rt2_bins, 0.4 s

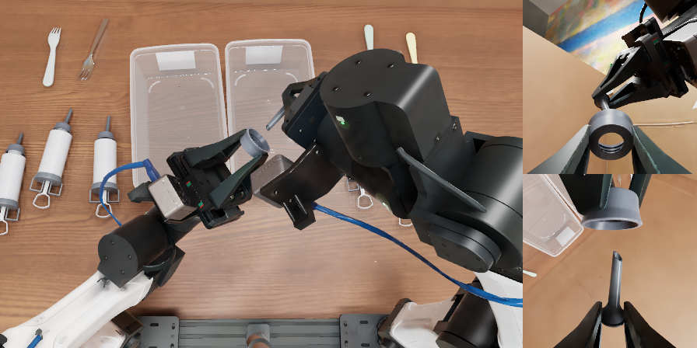R 251 -25 470, 70 38 -60, 19 72 67, 19. L 211 27 424, 37 -64 67, -85 -53 -3, 32. Camera 22 35 892, 32 -4 -95, -1 -100 4

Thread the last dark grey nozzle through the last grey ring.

0 127 135 121 119 128 136 224 127 128 128 128 127 128 188
